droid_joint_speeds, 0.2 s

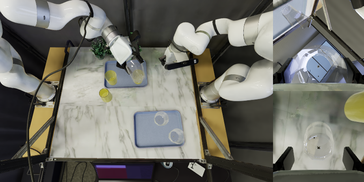R joints -32 -21 -22 -1 40 -137, 180 -267 108, 4 1 -100, 26 -97 0, 88. L joints 27 14 -65 -86 72 -6, 46 -53 277, -75 -61 -25, 29 -64 71, 81. Camera -282 -56 872, 33 0 -94, 1 -100 0

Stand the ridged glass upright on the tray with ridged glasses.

[0.00, 0.00, 0.00, 0.00, 0.00, 0.00, 0.00, -0.54, 0.21, -0.16, 0.75, -0.62, 0.73, 0.48]
